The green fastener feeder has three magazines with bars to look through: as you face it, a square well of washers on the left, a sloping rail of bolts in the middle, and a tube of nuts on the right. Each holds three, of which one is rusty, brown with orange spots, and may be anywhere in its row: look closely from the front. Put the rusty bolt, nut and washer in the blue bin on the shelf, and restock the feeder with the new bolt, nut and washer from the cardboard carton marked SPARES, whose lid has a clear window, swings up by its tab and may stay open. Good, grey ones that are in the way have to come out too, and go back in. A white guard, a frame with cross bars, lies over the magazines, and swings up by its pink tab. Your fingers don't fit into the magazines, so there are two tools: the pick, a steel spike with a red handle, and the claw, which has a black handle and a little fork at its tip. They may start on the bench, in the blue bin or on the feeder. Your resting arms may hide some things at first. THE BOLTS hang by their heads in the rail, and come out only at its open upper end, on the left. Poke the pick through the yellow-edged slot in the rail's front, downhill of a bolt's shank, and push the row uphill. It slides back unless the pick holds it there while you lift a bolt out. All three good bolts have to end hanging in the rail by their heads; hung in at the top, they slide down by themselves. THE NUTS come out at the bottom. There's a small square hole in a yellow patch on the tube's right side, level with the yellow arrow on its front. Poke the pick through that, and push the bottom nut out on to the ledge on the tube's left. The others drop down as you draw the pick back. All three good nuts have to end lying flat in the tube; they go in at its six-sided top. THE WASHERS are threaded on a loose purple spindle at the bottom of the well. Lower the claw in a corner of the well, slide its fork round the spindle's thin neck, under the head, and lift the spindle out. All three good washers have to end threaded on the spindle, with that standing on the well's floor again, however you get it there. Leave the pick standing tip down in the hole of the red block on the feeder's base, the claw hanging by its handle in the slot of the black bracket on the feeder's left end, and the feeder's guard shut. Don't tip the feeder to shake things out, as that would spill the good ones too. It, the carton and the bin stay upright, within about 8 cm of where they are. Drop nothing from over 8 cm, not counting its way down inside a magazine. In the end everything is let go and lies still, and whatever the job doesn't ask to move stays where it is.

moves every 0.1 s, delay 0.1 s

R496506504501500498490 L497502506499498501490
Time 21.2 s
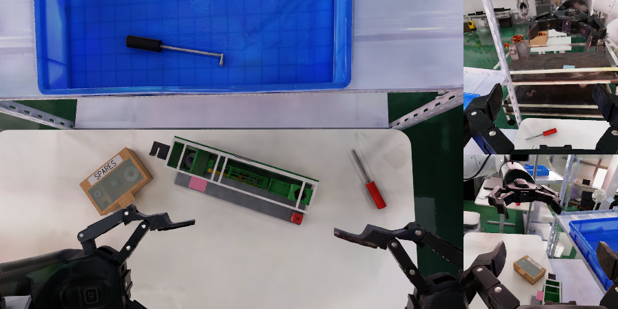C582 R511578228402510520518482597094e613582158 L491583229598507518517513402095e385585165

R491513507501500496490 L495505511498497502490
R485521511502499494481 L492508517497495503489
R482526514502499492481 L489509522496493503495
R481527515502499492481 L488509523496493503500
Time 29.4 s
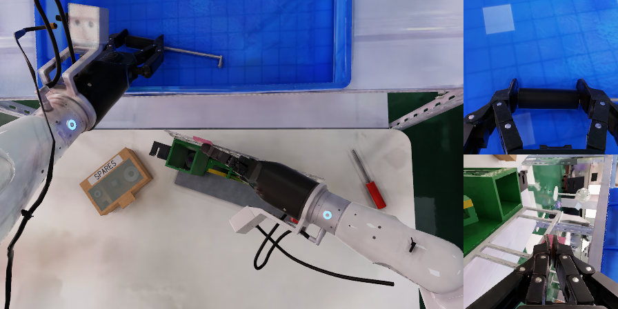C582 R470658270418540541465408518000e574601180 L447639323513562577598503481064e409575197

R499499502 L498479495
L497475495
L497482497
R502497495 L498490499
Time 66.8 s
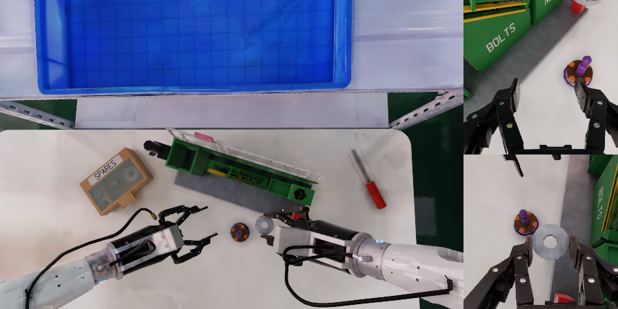C582 R500689228432573507512501599039e594583183 L470699229571564530537503407061e393598160

L519511487499506500500
L520509487500506500500
L516508490500505500500
L512507491500504500500
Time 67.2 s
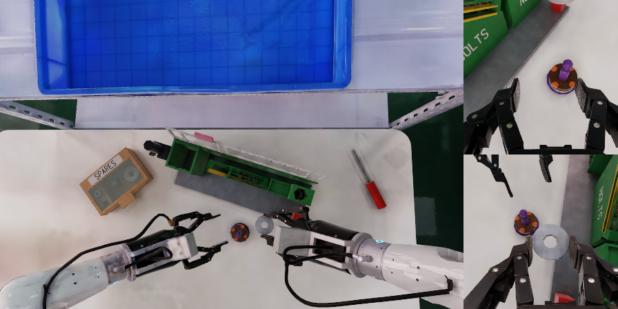C582 R499689228432573507512501599039e594583183 L477703224573564524529503404061e396601162

L510505494500503500500
L509504495499503500500
L507504495
L507503497500502500500
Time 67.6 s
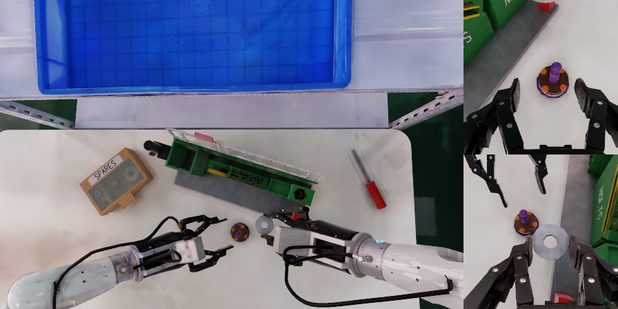C582 R499689228432573507512501599039e594583183 L480705221573565520525502403061e398602163

L507504496
L508504495500502500500
L507503495
L505502496
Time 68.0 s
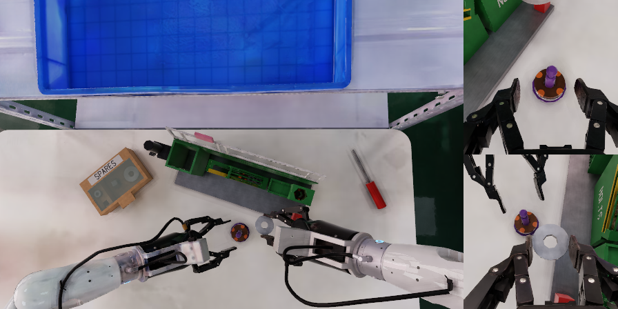C582 R499689228432573507512501599039e594583183 L482706220574565519523503403061e399603164

L502501498
L502501498
L502500499
L502500499
L502500499
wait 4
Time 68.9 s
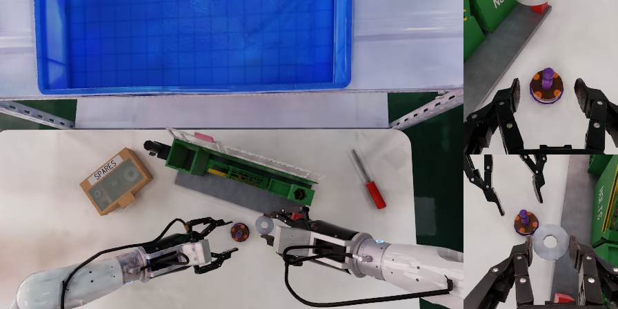C582 R499689228432573507512501599039e594583182 L483706219574565519522502403061e400603164

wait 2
R495507490 L502505500
R491515481 L504510501
R490521473 L506515501
R491520475 L507516503
R495512485 L506513502
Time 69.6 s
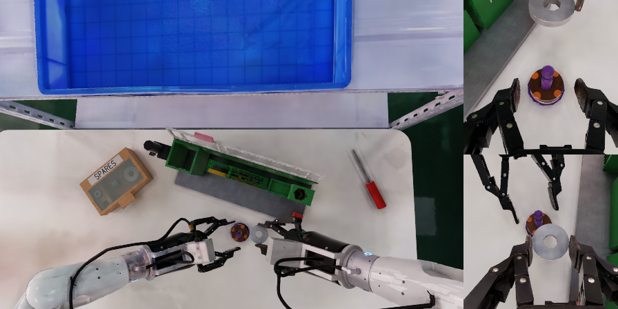C582 R496694220432573507512501599039e594586180 L484711219574565518522503402061e403605165

R499505495 L504508502
R501500502 L502503502
hold
L500499502
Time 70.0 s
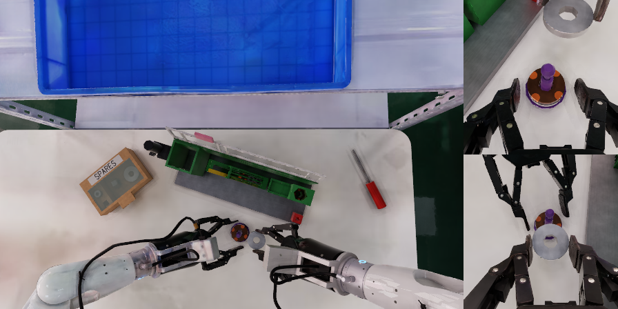C582 R495696218432573507512502599039e594587179 L486714219574565518522502402061e407607167

hold
L499499501500500500490
L500500500500501500490
L500500500500500500481
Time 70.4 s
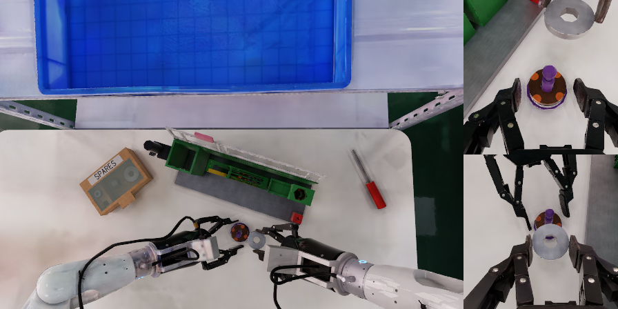C582 R495696218432573507512501599039e594587179 L486714220574565518522502402056e408607167

L500500500500500500481
L499500499500500500481
L498501499500500500481
L498501500500500500490
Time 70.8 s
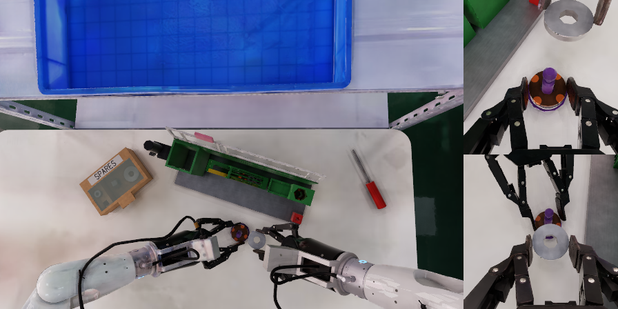C582 R495696218432573507512501599039e594587179 L486713220574565518522503402043e408607168

L498501500500500501490
L499501500500500501490
L498501499
L498502498
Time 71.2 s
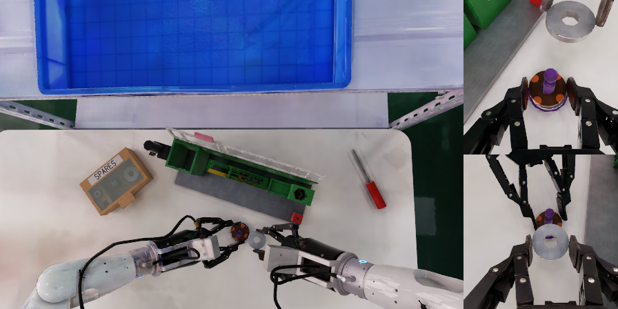C582 R495696218432573507512501599039e594587179 L486713220574565518522503402043e408607168

L498502498
L498498498
L498494498
L497486498
L497480498
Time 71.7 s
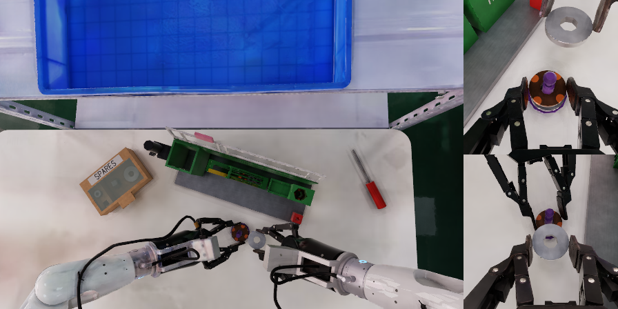C582 R495696218432573507512501599039e594587179 L486711220574565518522502402043e405606167

L496475499
L496473499
L492470505500499500490
L489467512500498500490
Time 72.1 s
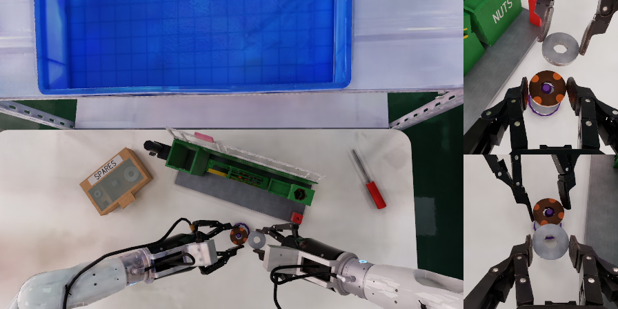C582 R495696218432573507512501599039e594587179 L486701220574565518522501403043e397601164

L489476511
L488479514501498500490
L485478517499495500490
L483473524499494500490
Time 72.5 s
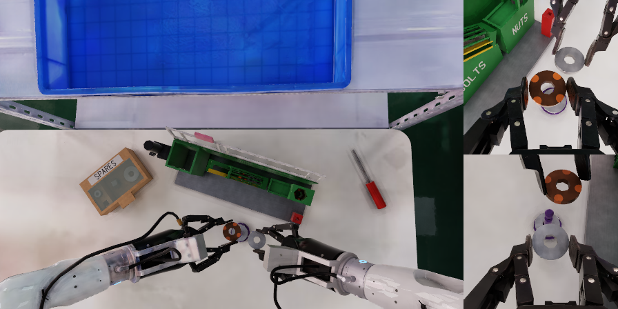C582 R495696218432573507512501599039e594587179 L482689226574564521528499404043e392594165

L488482517501497500490
L487483516501497500490
L486479517499495499490
L483472524500494499490
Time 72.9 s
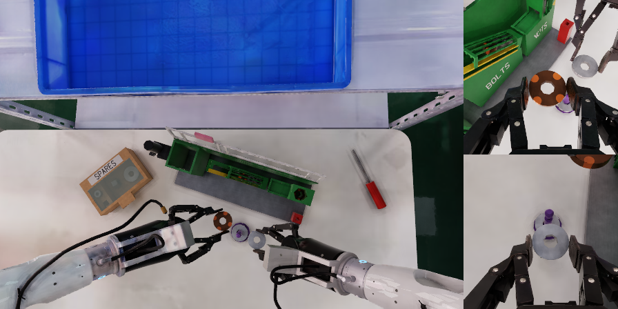C582 R495696218432573507512501599039e594587179 L478683232573564524532499405043e390591166

L488479517500496500490
L488479516500496500490
L486476518500496500490
L483472522500495500490
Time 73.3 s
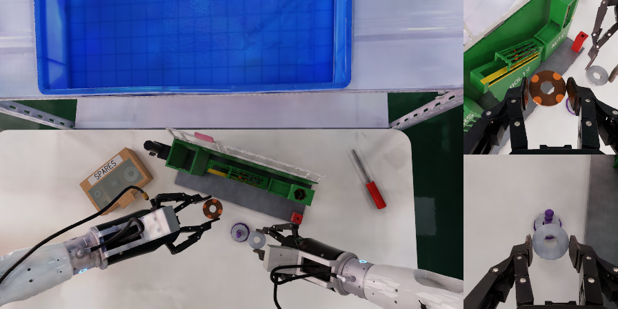C582 R495696218432573507512501599039e594587179 L474674240572564528539498408043e387586167

L488479516500496500490
L488479515501496500490
L486476516500495500490
L483471521500494500490
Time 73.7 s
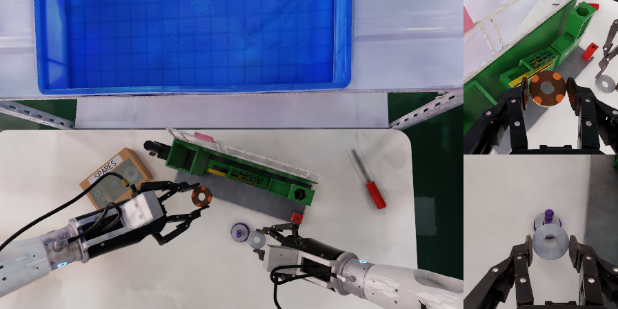C582 R495696218432573507512501599039e594587179 L469665247570563533545497411043e385581168

L488479516501496501490
L488479514501496501490
L486475516500495500490
L484470521501494500490
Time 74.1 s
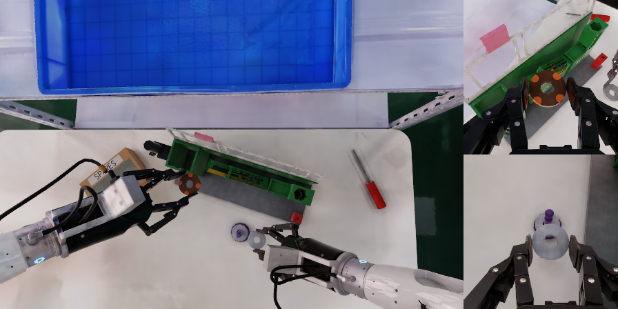C582 R495696218432573507512501599039e594587179 L465655253568563537551496414043e383576169

L488479515501495500490
L488479514501495501490
L486475516500494501490
L484468521501494500490
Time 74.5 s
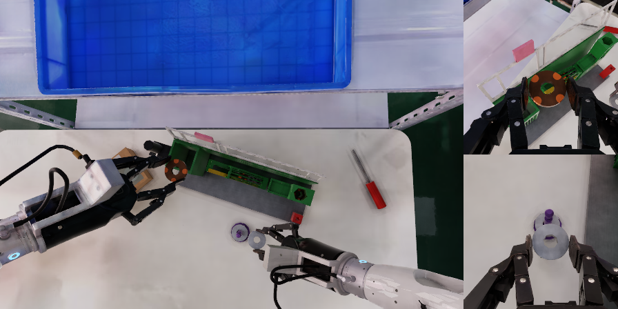C582 R495696218432573507512501599039e594587179 L460646260564563543558496419043e382572169

L488478515501496500490
L487479515501495500490
L486475516501493500490
L484469520501492501490
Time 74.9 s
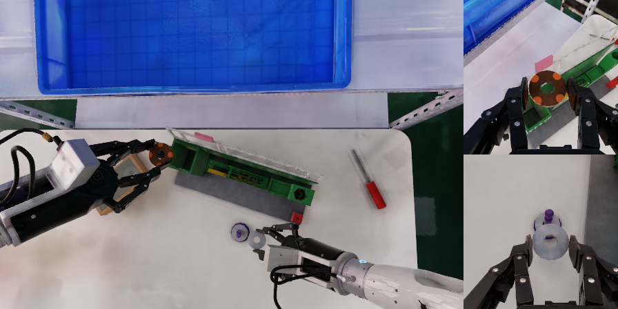C582 R495696218432573507512501599039e594587179 L456636267561563548564496423043e381568170

L489478514501495501490
L489478516502496501490
L487477518501493500490
L485471524502492500490
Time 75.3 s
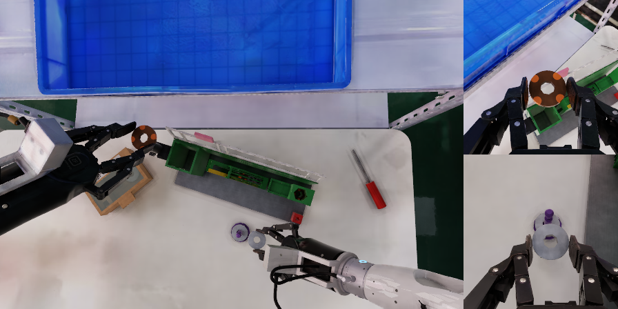C582 R495696218432573507512501599039e594587179 L451627273557563553571496429043e381564171

L491479516502495500490
L491483520501494500490
L488485526501492501490
L487481532502491501490
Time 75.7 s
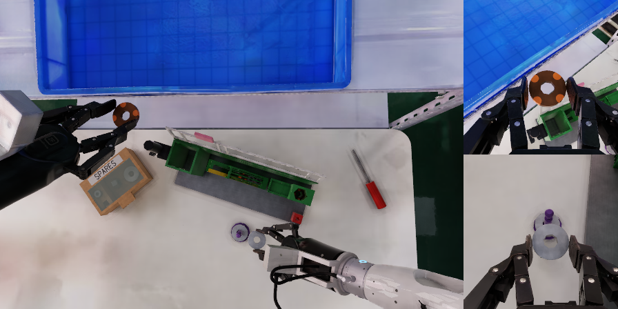C582 R495696218432573507512501599039e594587179 L446620282551562560578497437043e381561174

L492487521502494500490
L492493523501494501490
L489498529500491501490
L489495536501490501490
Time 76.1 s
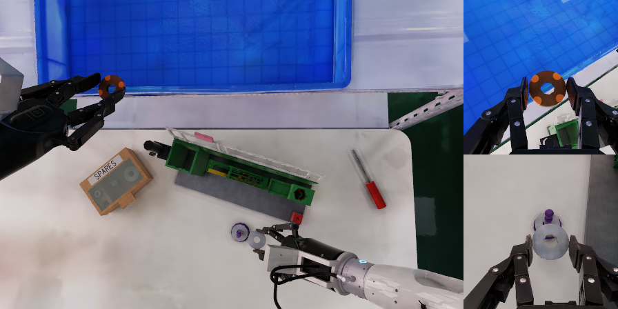C582 R495696218432573507512501599039e594587179 L441616294542562566585498448043e384559179

L493496524502494501490
L493502523501494501490
L489509529500491501490
L489511534500489502490
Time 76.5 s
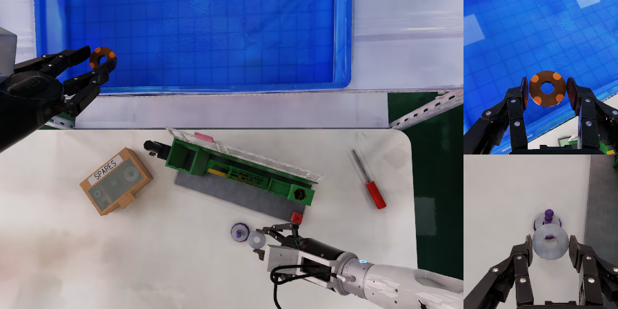C582 R495696218432573507512501599039e594587179 L437617306533562571591500458043e389558184

L495507523500493501490
L497511520501496501490
L493518524500494501490
L493525525499492502490
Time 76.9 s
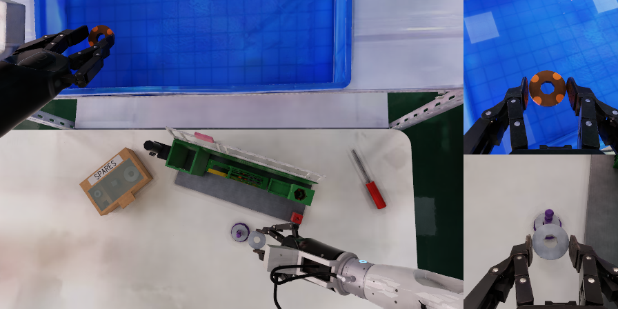C582 R495696218432573507512501599039e594587179 L435620315526562575594501467043e394559189

L499516515500496501490e514509511
L503514510
L500518509500499500490
L501520509
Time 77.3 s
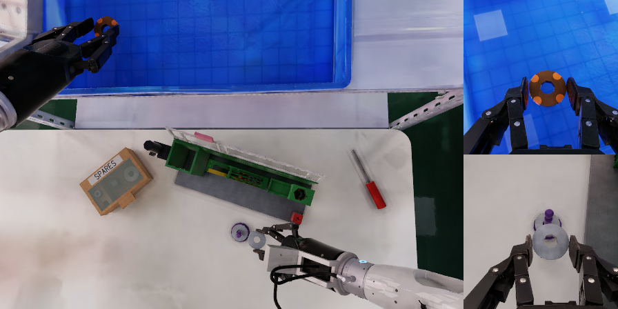C582 R495696218432573507512501599039e594587179 L433627322521562576596503472043e400563194

L503515508
L502512506499499500490
L501508504
L501507504
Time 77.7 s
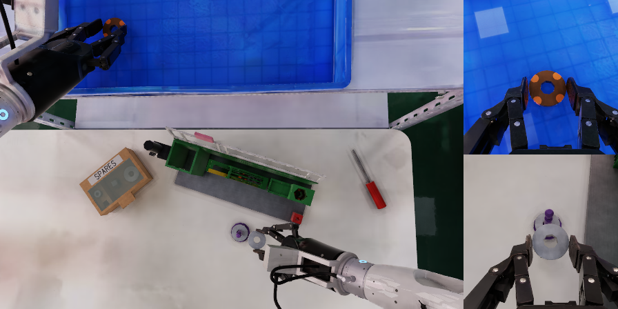C582 R495696218432573507512501599039e594587179 L434632324520563575596503473043e403564196

L500507504
L501508503
L502508503
L501507503
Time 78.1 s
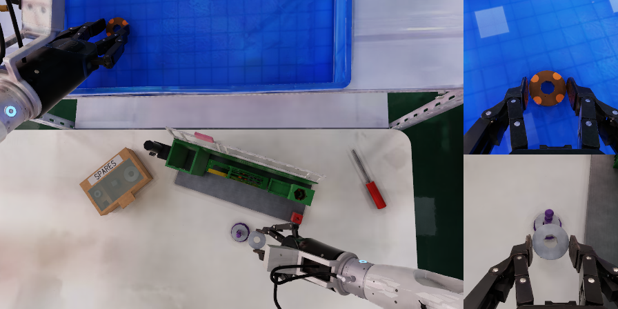C582 R495696218432573507512501599039e594587179 L434634326520563576596503473043e405565197

L501504502
hold
hold
hold
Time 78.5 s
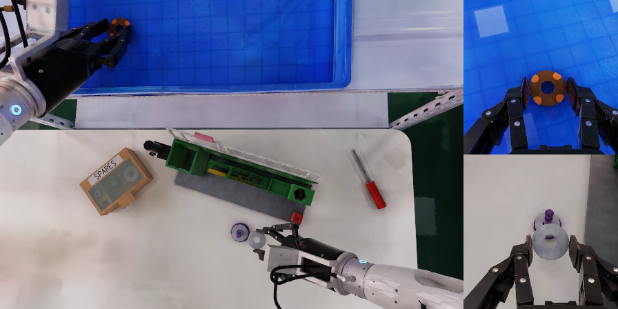C582 R495696218432573507512501599039e594587179 L435635326520563575596503473043e406566198

hold
R496500501 L500501499500500500518
R493501501 L500501499500500500518
R485501501 L500500500500500500514
R481502502 L498500500
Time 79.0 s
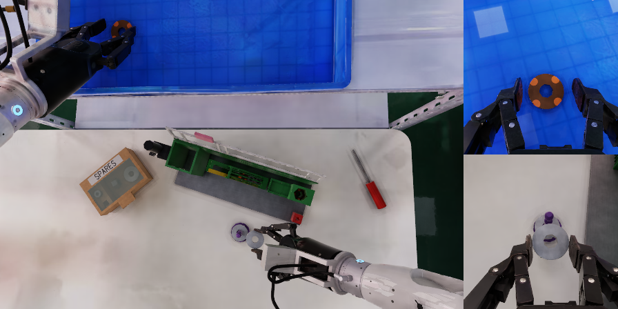C582 R493696218433573507512501599039e593587180 L435635326520563575596503472057e406566198

R478501502 L498500500
R479501502
R483501502
R488501502
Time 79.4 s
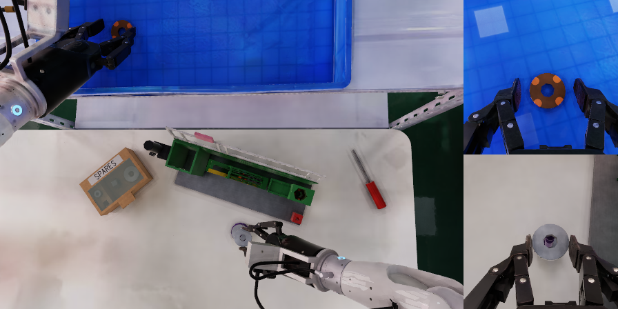C582 R485697219432573507512502599039e588588183 L435636326520563575596503473059e406566198

R495501501 L499492496
R498500500 L498485492
R499501500 L494476485
L492472480500500499500
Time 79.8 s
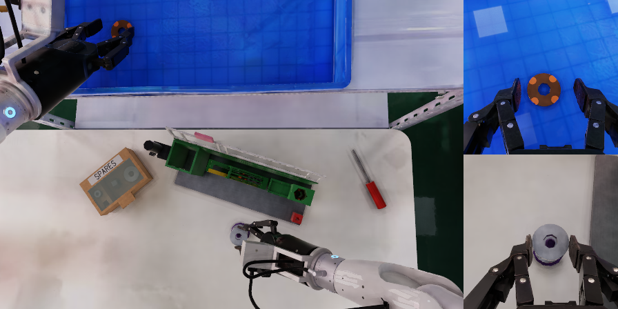C582 R484697219433573507512501599039e586588184 L435631323520563575596501473059e402564195

R499502500 L491472480
R498504499 L490476477499500498490
R498507498 L491479474498501497490
R498510498 L490482471498501496481
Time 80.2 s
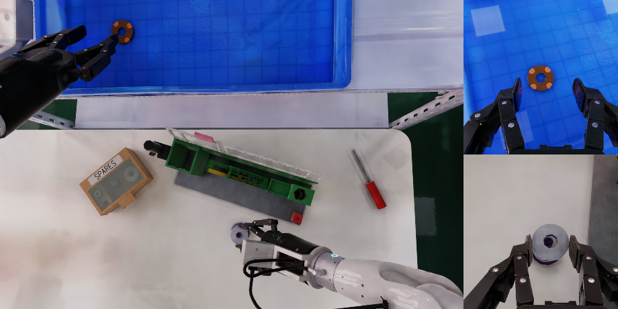C582 R484699220433574507512500599039e586589184 L433622315523563574596499472054e395560190

R498512498 L490483470498501496481
R498516498 L490488468497501496481
R497518497 L490490467497501496481
R497518497 L490496467497500496481
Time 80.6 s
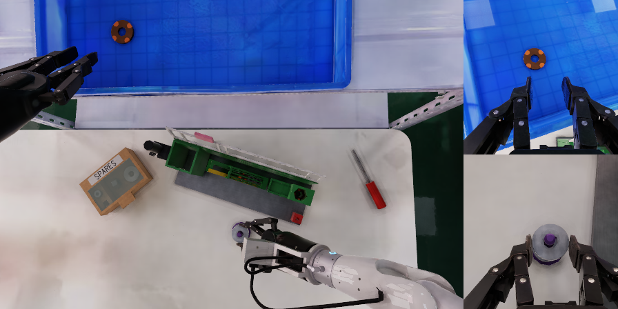C582 R484704220433574508511500599039e583594182 L430616303528564571595491470030e387558182

R497517497 L489501467496500496482
R497512498 L490508466495501497485
R496508497 L491510467495501497488
R496503498 L492517471495500497493
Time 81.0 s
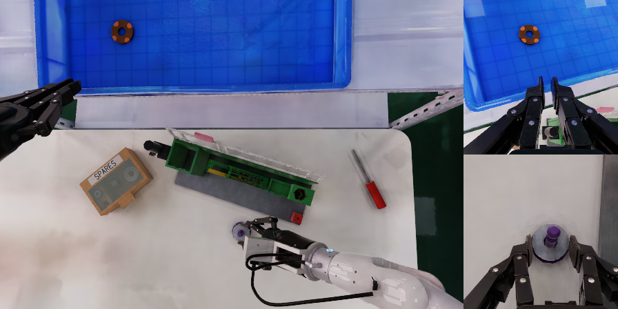C582 R484711220433574507511500599039e579599180 L427617288533567566594484469000e381557174

R497501498 L491524474495500497500
R498500499500499501518 L492529475495500498500
R498500498499499501518 L491530477495499498500
R497499497499500500514 L493532480496499498500
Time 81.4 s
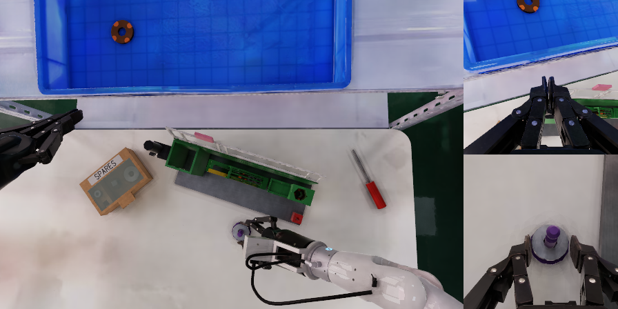C582 R484711220433574507511500599047e578600180 L425625280536569563593479470000e378559168

R497499498 L493534482496499497500
L493536482495499497500
L492536482495498498500
L493535483496499498500
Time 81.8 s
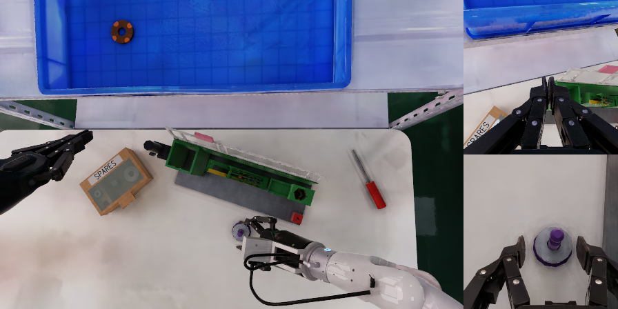C582 R483711219432573506511501599056e578599180 L423637274538571559592474472000e377562164

L493536482497499498500
R501494500 L492536483497498497500
R502488500 L493537482497498497500
R506478501 L493537482497498498500
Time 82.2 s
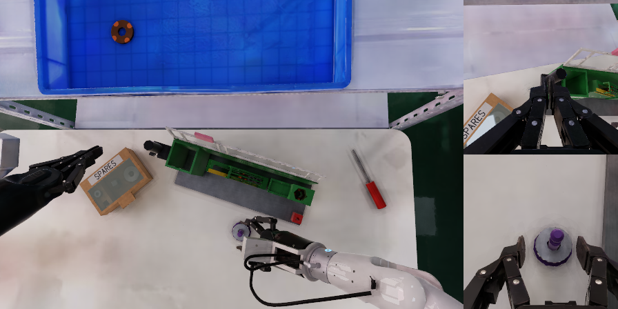C582 R483709219432573506511501599056e580598180 L421650268540571557592470473000e376566160

R509471501501499500500 L493537481497498498500
R516474503505495498490 L493536480497498498500
R520482503508491496490 L494536480497497497500
R524492504510488495493 L496535479498497497500
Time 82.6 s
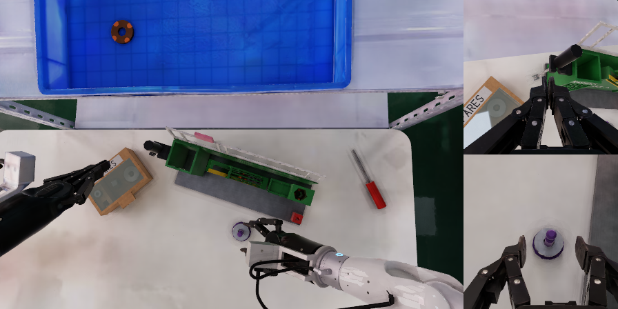C582 R488699219433574506506497600051e587590183 L419662262541572557591467476000e376570157

R526497505511486495500e511494497 L496536478498497498500
R528500504511485495500 L496537477498498498500
R528500504511485495500 L497536477499498497500e504520487
R528501503511486494500 L497535477499496497500
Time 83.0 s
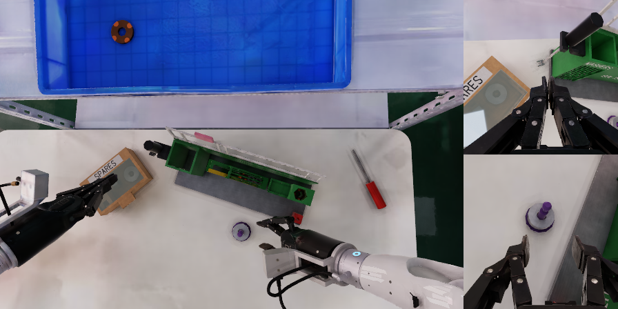C582 R498698221438578505485481597047e592586182 L417674256542570558591464478000e377575153

R527499506511486494500 L498536474499496498500
R526499506511485494500 L498535473500496498500
R527500505511485494500 L498535473500496498500
R527499506511485494500 L498536472499495498500
